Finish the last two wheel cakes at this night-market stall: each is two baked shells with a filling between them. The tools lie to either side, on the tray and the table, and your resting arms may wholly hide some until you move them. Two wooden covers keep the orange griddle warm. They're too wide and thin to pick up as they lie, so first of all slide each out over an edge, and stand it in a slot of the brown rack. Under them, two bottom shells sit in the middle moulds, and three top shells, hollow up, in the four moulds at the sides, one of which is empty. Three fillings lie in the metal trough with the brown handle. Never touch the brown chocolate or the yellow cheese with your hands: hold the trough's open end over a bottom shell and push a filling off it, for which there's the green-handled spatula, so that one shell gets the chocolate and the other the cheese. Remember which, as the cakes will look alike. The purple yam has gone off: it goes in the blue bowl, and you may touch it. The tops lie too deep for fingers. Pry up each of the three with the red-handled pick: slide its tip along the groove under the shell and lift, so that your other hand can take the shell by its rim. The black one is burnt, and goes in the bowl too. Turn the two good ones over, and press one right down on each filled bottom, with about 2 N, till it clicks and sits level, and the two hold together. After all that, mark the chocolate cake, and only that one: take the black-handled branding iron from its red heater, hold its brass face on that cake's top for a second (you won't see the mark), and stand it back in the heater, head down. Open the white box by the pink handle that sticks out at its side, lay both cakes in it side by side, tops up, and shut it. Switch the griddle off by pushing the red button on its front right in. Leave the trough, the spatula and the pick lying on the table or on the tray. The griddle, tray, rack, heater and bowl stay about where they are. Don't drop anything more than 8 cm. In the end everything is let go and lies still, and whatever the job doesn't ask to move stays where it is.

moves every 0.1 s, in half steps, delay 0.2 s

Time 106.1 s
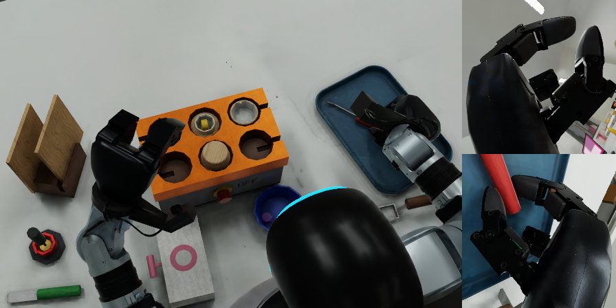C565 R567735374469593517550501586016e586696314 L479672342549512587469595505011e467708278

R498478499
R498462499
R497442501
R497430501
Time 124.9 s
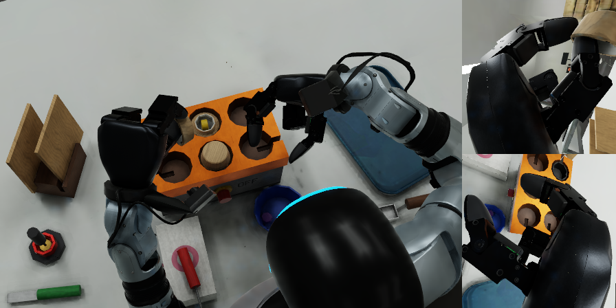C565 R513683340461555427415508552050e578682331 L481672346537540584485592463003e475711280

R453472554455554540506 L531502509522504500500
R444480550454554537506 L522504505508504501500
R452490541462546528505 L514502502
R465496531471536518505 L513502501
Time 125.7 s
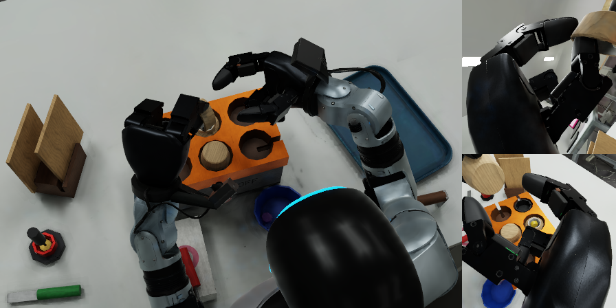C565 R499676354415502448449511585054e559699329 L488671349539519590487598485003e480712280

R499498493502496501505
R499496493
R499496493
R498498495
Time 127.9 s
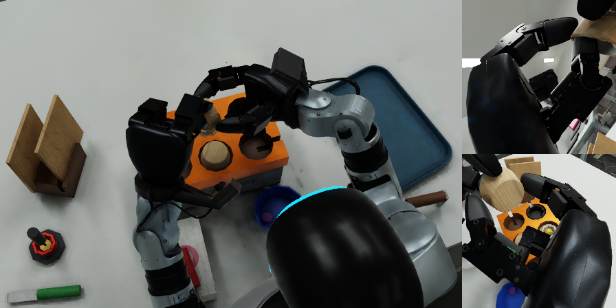C565 R492676349416496446446515583045e554700328 L489671349539519590486598486003e481712281

R499500497499498502491
R499500497499498502491
hold
hold
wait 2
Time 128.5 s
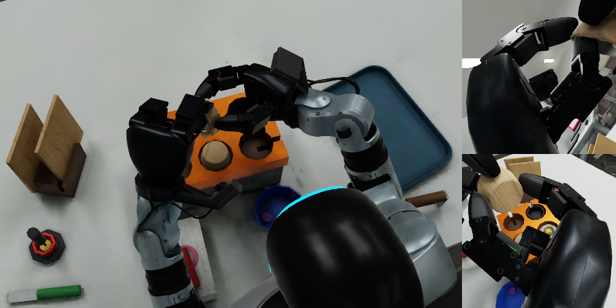C565 R492676349416496446446516583042e554700328 L489671349539519590486598486003e481712281

hold
hold
L500500500500500500517
L500500500500500500517
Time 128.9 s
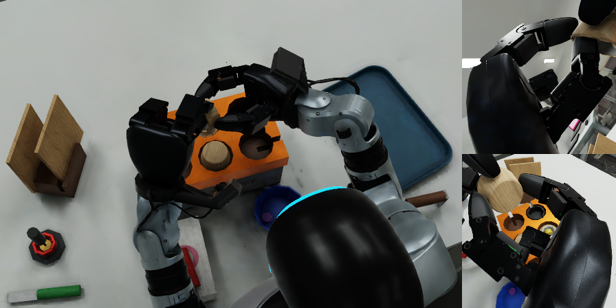C565 R492676349416496446446515583042e554700328 L489671349539519590486598486003e481712281

L500500500500500500511
L500498500500500500509
L497498497502500501507
L492498494502500501506
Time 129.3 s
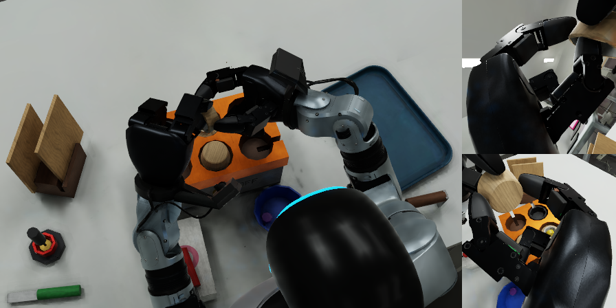C565 R491676348417495445445515582042e554700328 L489671349539519590486598486008e481712281

L480496485502500501505
L470496479501500498505
L454494465501502498505
L440492457502502496505
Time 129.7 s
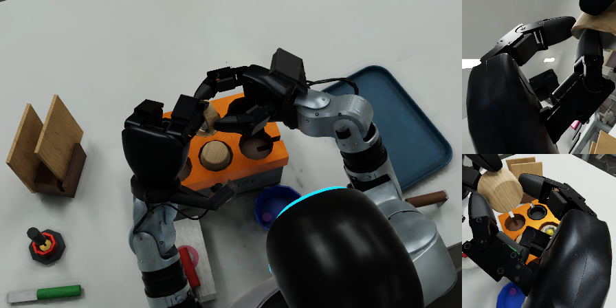C565 R491676349416496445445516582042e554700328 L486672348538520590485598485010e479712280

L458492467503502497505
L481492483503502497505
L496494494503502499505
L498496495501500498505
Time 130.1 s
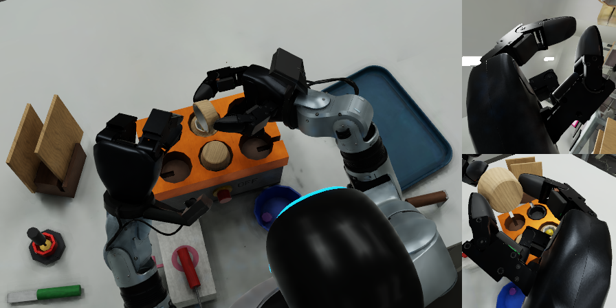C565 R491676349416496445445516582042e554700328 L479671343538520590485598485010e475712276

L497496497503500499505
L497496497503500499505
L499498497501500498505
L498500499501500498505
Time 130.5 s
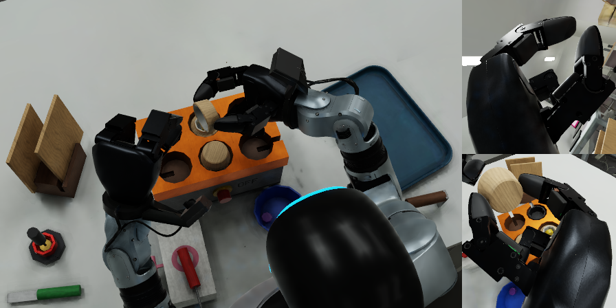C565 R491676349416496445445515582042e554700328 L478671343538519590485598486010e475712276

L498500499500500500505
L500500500500500500505
L500502500500500500505
L500502500500500500505
L500502500500500500505
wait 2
R498510506512496492490 L499504497489506506508
R496518509523490486490 L496508494479512513508
R491536520544482477490 L494514489464524524515
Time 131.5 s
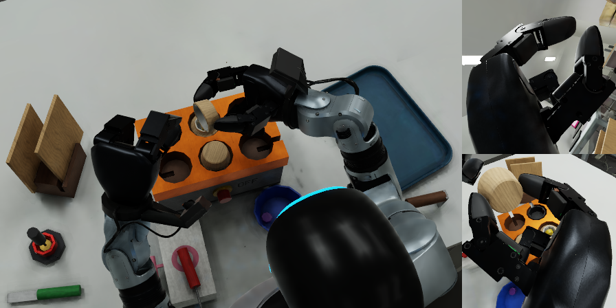C565 R492676349417496445445515582042e554699328 L478671342539519590485598485011e473711275

R488546523557476472490 L493516482455534529514
R486550527567474465490 L492532473447538532517
R487548525568474463490 L496542464446538531515
R489548526566474461490 L500558454445538533516
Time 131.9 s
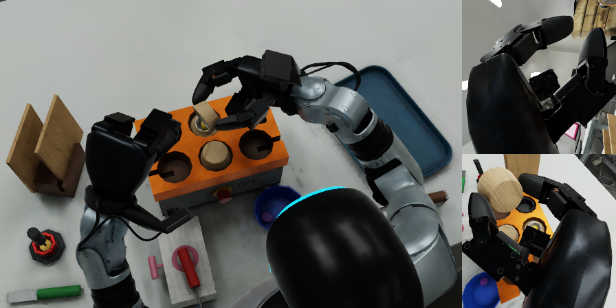C565 R491682352425523438437502577042e560693332 L477674340546546576466588467019e464707274

R494548526567476459490 L503564447445538533513
R495544526566478456490 L506576440445538533511
R495542526565480454490 L508582436447538534509
R496538529564480451490 L507588431447538534507
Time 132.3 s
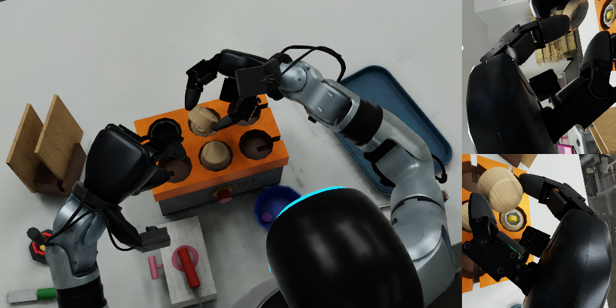C565 R489690355446562444423491563042e559684337 L477686332546578542440562450029e454699270

R498538530563482448490 L506594429447538534506
R498536530560484445490 L506594429444536535506
R496534529558486444490 L505594431444536535506
R500528526550490454490 L502574444455528529506
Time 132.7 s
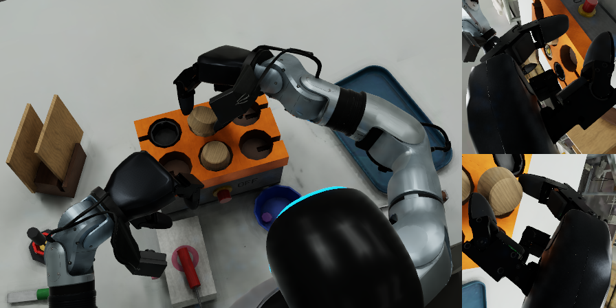C565 R488696358476591467413494548042e555677339 L479703319532595502417529452031e451695267

R501520524539494464490 L500554459467522523505
R502508520523498481490 L495526481483510515505
R500498515512502492490 L493510495494504508505
R501490513507502499490 L492500503500498504505
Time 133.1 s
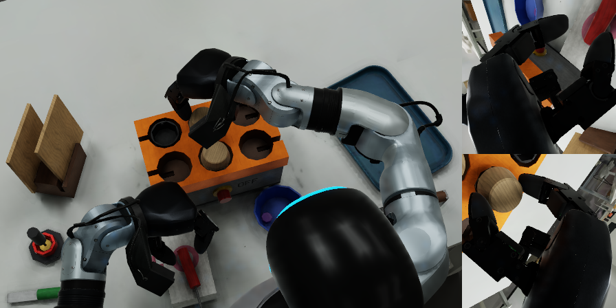C565 R487702360503600492409506540042e550673340 L481716309515595472407504464032e451694268

R499488513506504502490 L493496506503498503505
R497486512506502502490 L493496506503498503505
R497486512506504502490 L493496506504498502505
R498488510 L493496506504498502505
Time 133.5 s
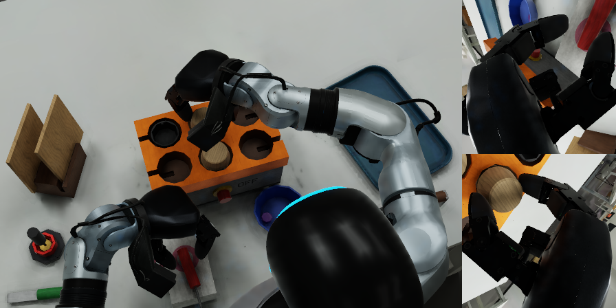C565 R488703360506600494409508540042e549672340 L481717308512595470406501466032e451694268

R498492506 L496496505502498501505
R499494502 L497498503502498501505
L497500501500498500505
L500500500500498500505
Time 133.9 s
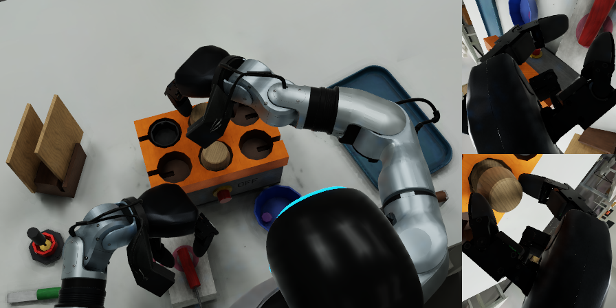C565 R487702362505600496409507541042e549672340 L480717309512595471406501465032e451694268

L500500500500500500505
L500500500500500500505
L501500498500500500505
L501500498500500500505
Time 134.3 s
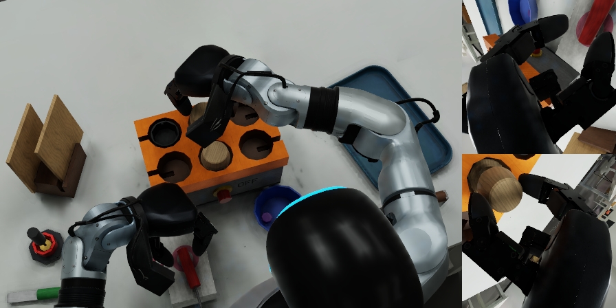C565 R487701362505600496409506541042e549672340 L480717309512595472407501464032e451694268

R499504502 L501500498500500500505
R501510503501500498490 L500500500500500500505
R501516503503500497490 L500500500500500500505
R501524503 L500500500500500500505
R502530501 L500500500500500500505
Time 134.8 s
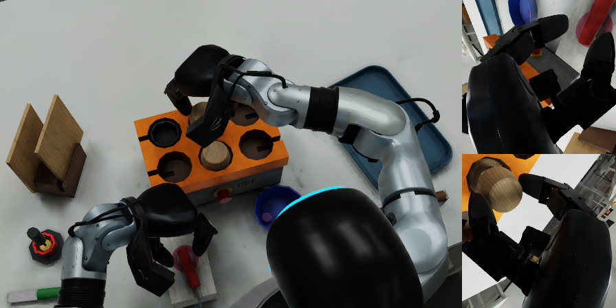C565 R487701362505600497409506541042e548672340 L480717309512595472407501464032e451694268

R503530499 L500500500500500500505
R503522499 L500500500500500500505
R503514499 L500500500500500500505
R501510498499500497519 L500500500500500500505
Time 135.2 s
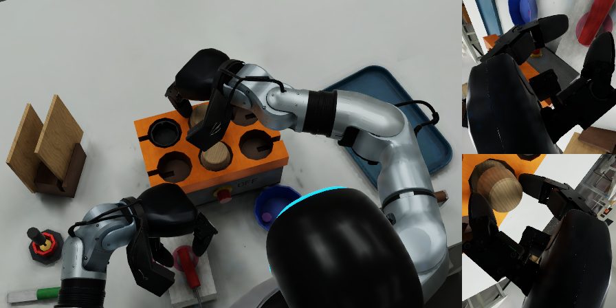C565 R487704362506600498409506542042e548673340 L480717309512595472407501464032e451694268

R501510498499500497519 L500500500500500500505
R503510499499500497512 L500500500500500500505
R503510499499500497509 L500500500500500500505
R503508499499500497507 L500500500500500500505
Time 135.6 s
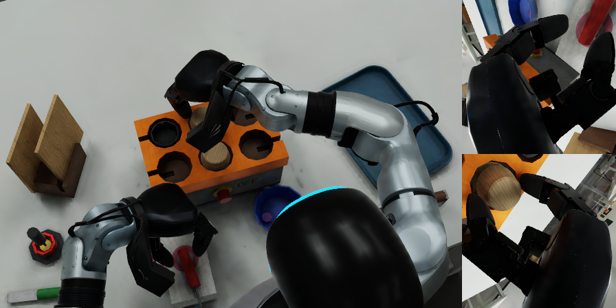C565 R487705362506600498409506541047e548673340 L480717309512595472407501464032e451694268

R502506501499500497506 L500500500500500500505
R501506498499500497506 L500500500500500500505
R501506498499500497506 L500500500500500500505
R501478498498500499505 L500500500500500500505
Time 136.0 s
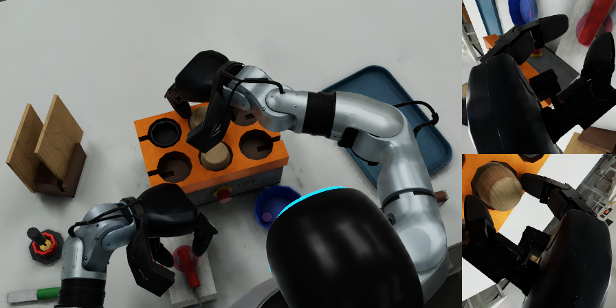C565 R487705362506600498409506541049e548673340 L480717309512595472407501464032e451694268

R500450496498500499505 L500500500500500500505
R499454497497500501505 L500500500500500500505
R496470498498500504505 L500500500500500500505
R498486499498500504505 L500500500500500500505
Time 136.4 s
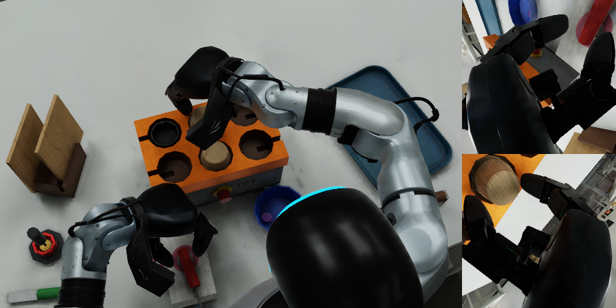C565 R488702362509600499409509541050e548672340 L480717309512595472407501464032e451694268

R498488499501500503505 L500500500500500500505
R498488499501500503505 L500500500500500500505
R497488501500500504505 L500500500500500500505
R497490501500500504505 L500500500500500500505
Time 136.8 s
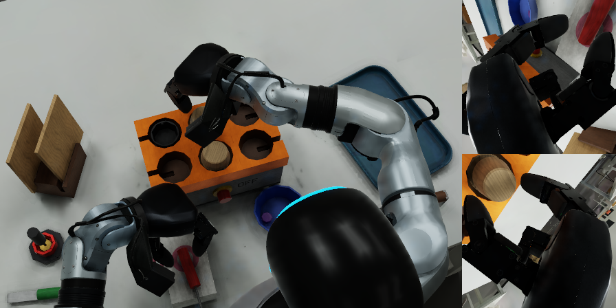C565 R488701362509600498409509541050e548671340 L480717309512595472407501464032e451694268

R497492501501500503505 L500500500500500500505
R498496499 L500500500500500500505
L500500500500500500505
L500500500500500500505
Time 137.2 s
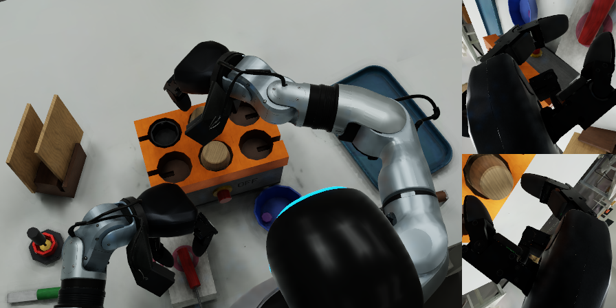C565 R488699362507600498409508541050e548670340 L480717309512595472407501464032e451694268

L500500500500500500505
L500500500500500500505
R501502503500500500496 L500500500500500500505
R501502503 L500500500500500500505
R502504505498500499480 L500500500500500500505
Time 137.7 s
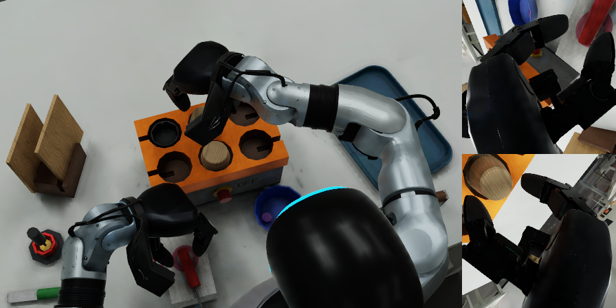C565 R488699362507600498409507541050e548670340 L480717309512595472407501464032e451694268

R505506509498500499481 L500500500500500500505
R504506510498500499468 L500500500500500500505
R505506509500500500476 L500500500500500500505
R506516507500500500474 L500500500500500500505
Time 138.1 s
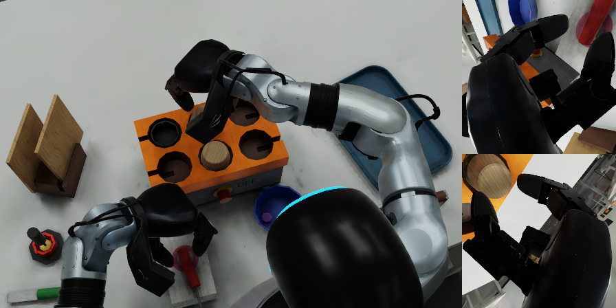C565 R488699363507600498409507541033e548670340 L480717309512595472407501464032e451694268

R504524506500500500482 L500500500500500500505
R503528503498500499493 L500500500500500500505
R502528501 L500500500500500500505
R503526497 L500500500500500500505
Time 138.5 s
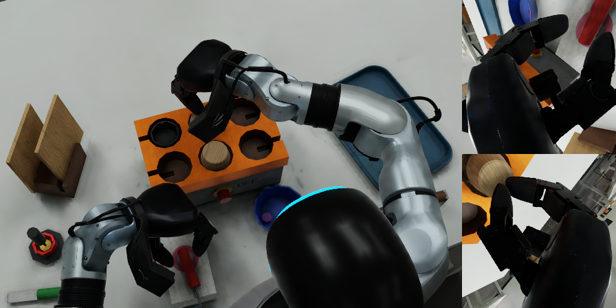C565 R488701364506600498409506541000e549671340 L480717309512595472407501464032e451694268

R504524495 L500500500500500500505
R505524493 L500500500500500500505
R507526494 L500500500500500500505
R505524493 L500500500500500500505
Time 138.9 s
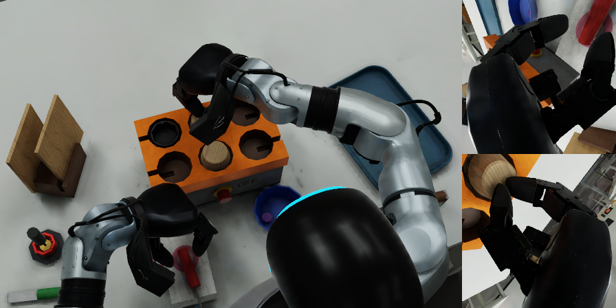C565 R489704364505600497409506542000e549673340 L480717309512595472407501464032e451694268

R505522493 L500500500500500500505
R505522493498500495500 L500500500500500500505
R505522493498500495500 L500500500500500500505
R504506495498500495500 L500500500500500500505
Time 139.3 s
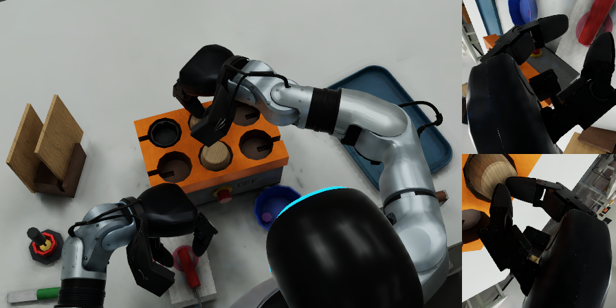C565 R488704364504600499409504541000e549673340 L480717309512595472407501464032e451694268

R504488495498500495500 L500500500500500500505
R503474497496500494500 L500500500500500500505
R501462498 L500500500500500500505
R498472499 L500500500500500500505
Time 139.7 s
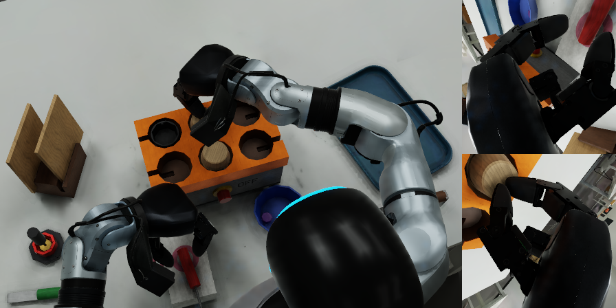C565 R489703364506600498409506542000e549672340 L480717309512595472407501464032e451694268

R500490500 L500500500500500500505
L500500500500500500505
L500500500500500500505
L500500500500500500505
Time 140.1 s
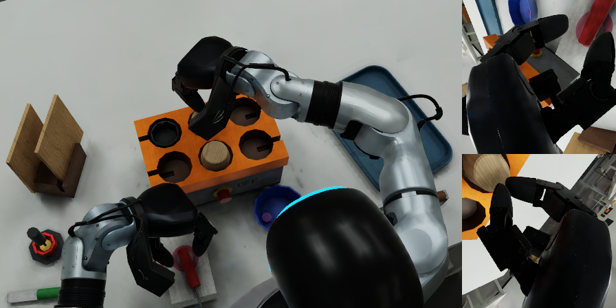C565 R489699364507600498409507542000e549670340 L480717309512595472407501464032e451694268

L500500500500500500505
L500500500500500500505
L501508498498500499505
L501514498498500499505
L502528496
L502538494
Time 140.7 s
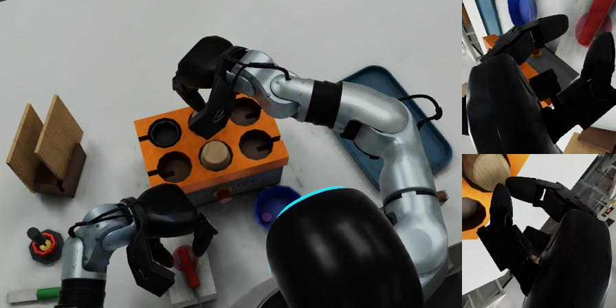C565 R489699364507600498410507542000e549670340 L480717309512595471407501464032e451695268

L500540494500500500496
L500536496
L499522497500500500468
L500510500500500500469
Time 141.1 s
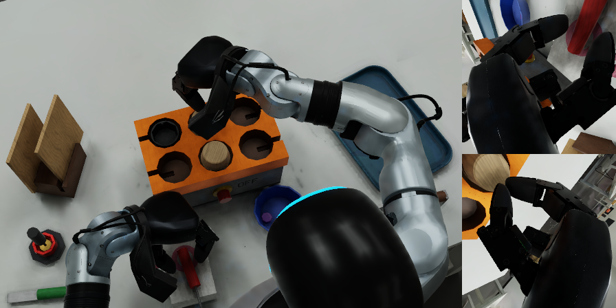C565 R489699364507600498410507542000e549670340 L481723308512595471407501464032e453697267

L500504500501500498481
L502502501501500498487
L503502499500500500487
L503502499498500499487
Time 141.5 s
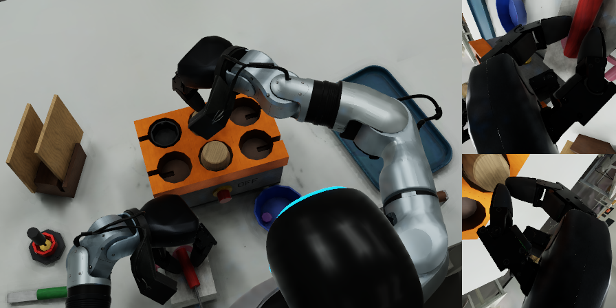C565 R489699364507600498410507542000e549670340 L480725308512595472407501464016e453698267

hold
hold
L501498498
L501492498
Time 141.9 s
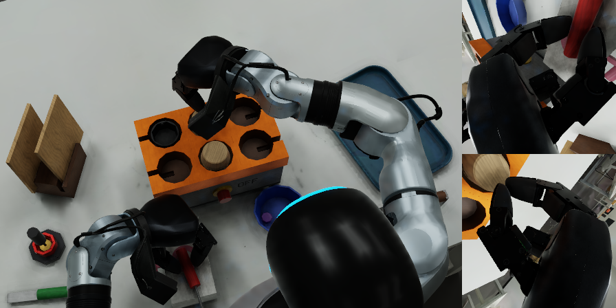C565 R489699364507600498410507542000e549670340 L480725308512595472407501464016e453698267

L501476498
L501462498
L504442502
L504432502
L504450502
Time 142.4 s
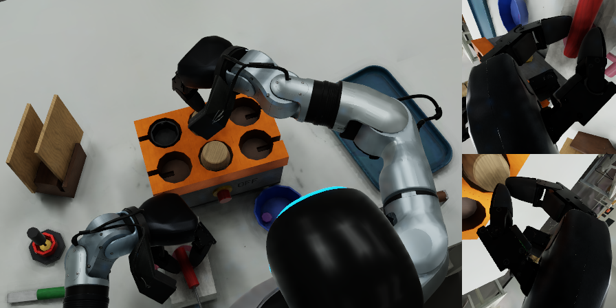C565 R489699364507600498410507542000e549670340 L480721307512595470407500463016e452696266

L504472502
L501488503
L501490503
L499492502
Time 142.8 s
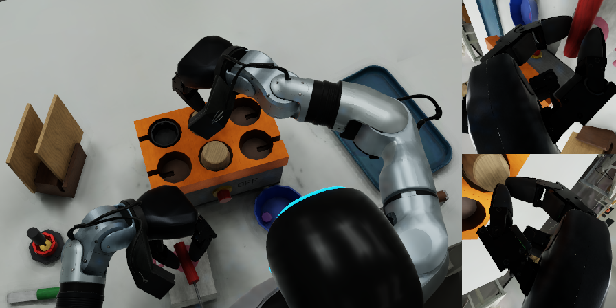C565 R489699364507600498410507542000e549670340 L481715307512595470407501464016e450693267

L498492504
L499494502
hold
hold
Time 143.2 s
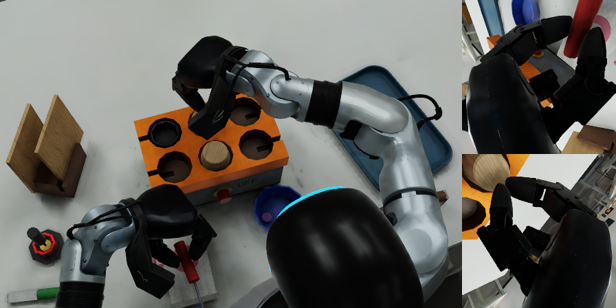C565 R489699364507600498410507542000e549670340 L481714308513595471407501464016e450693267

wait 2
R492500499500508506514 L481496509508488501490
R481500499497516512509 L461492520516478503490
R462502497494534524520 L424484537529458504490
R450506496490550533518 L397480550537442505490
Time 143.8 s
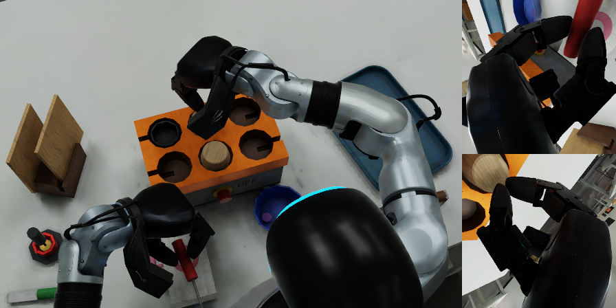C565 R488699364505600497410506544001e548671340 L479713308514596474408503461016e450693266

R442506497489558537516 L381476556543434505490
R446504503491562537512 L376474556547434507490
R462504508492552529509 L378474557547432507490
R477504512495542522507 L383476557545432506490
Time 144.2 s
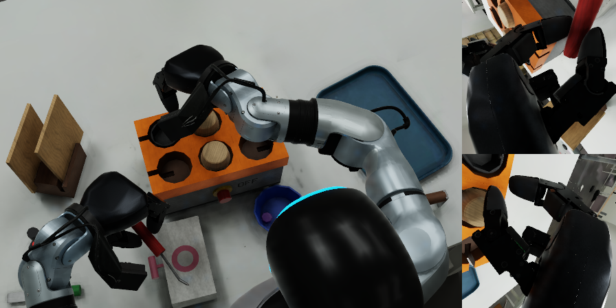C565 R477700362484598492425493566013e541675338 L463709317517599501425513435016e450692262

R495504513498526510506 L396480562543432505490
R500504506501512503506 L405484566541432506490
R504504506503504499505 L427484576543432507490
R501506503503500499505 L442486580543430507490
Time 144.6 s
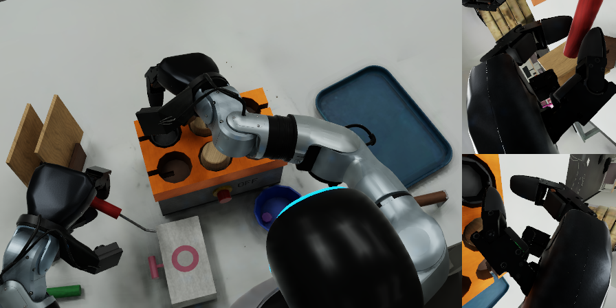C565 R472700362470595493443488581016e534679335 L445705328508594534454534418016e452697264

R502506501503500499505 L466490581537438509490
R501504498503498499505 L478494578532446511490
R501504498503498499505 L491498548518468510490
R500502500503500499505 L497500523507486509490
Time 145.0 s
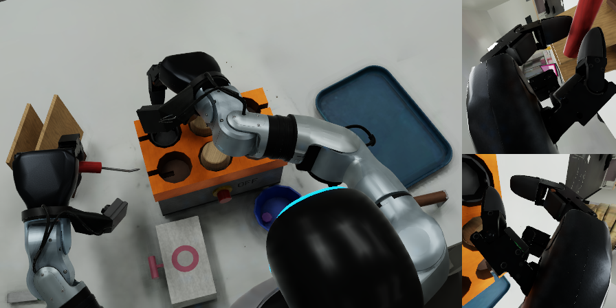C565 R473700363470595494444488582017e534679335 L437704342491582556488555417016e460704270

R502502501501500498505 L500496506501498509490
L506498507500502506490
L508498506
L507498505
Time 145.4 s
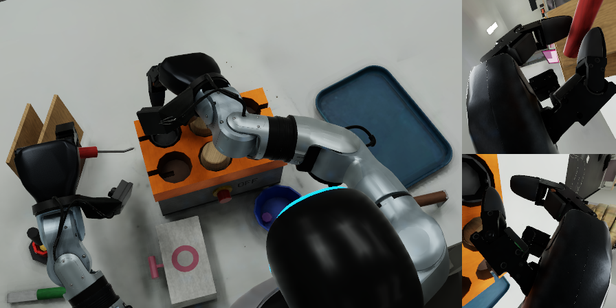C565 R473700363470595494443487581017e534679335 L435704346483579559495559419016e463707273

L505498504
L503496503
L502498501
L502498501
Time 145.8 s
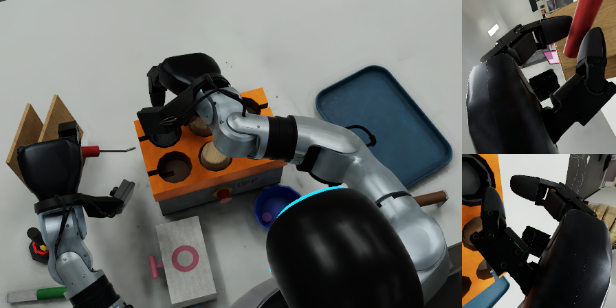C565 R473700363471595494443487581017e534679335 L436704346482579558494558419016e463707273

hold
hold
hold
L500500500500498500490
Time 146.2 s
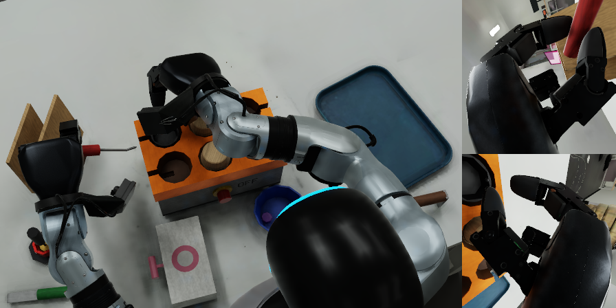C565 R473700363471595494443487581017e534679335 L436704347482579559493559419016e463706274

L501500498
L504500500
L508504501
L514508504
L518510503
L524512506
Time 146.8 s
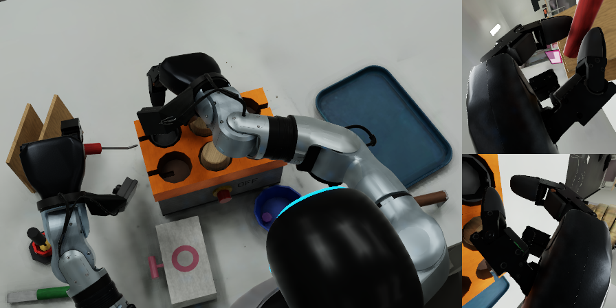C565 R473700363471595494443487581017e534679335 L437703347481578559493559420016e464707274

L526512506
L527510507
L530508506
L520506504
